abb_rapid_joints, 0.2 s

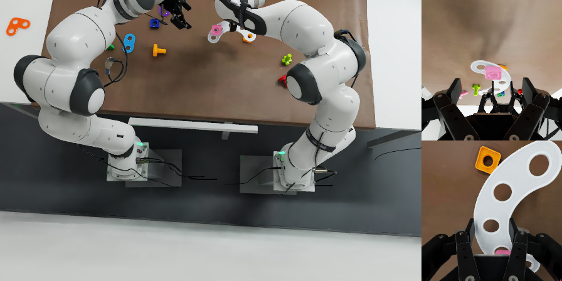R joints 33 18 -3 -99 2 117 117, 546 -66 122, 0 0 -100, -100 -7 0, 52. L joints -11 -5 -13 -123 -40 126 -93, 502 112 208, 4 -55 -83, 100 7 0, 84. Camera -204 -13 1178, 20 1 -98, 6 -100 0
T_ROB_R: MoveAbsJ [33.0,18.4,-2.5,-99.1,2.0,117.2,117.1], vmax, fine, tool0;
T_ROB_R: g_MoveTo 52.5;
T_ROB_L: MoveAbsJ [-11.2,-5.3,-12.7,-123.2,-39.9,125.6,-93.3], vmax, fine, tool0;
T_ROB_L: g_MoveTo 84.4;

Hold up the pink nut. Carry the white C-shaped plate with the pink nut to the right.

T_ROB_R: g_MoveTo 12.5;
T_ROB_L: MoveAbsJ [-11.3,-4.9,-12.8,-122.8,-40.0,125.8,-93.4], vmax, fine, tool0;
T_ROB_L: g_MoveTo 83.9;
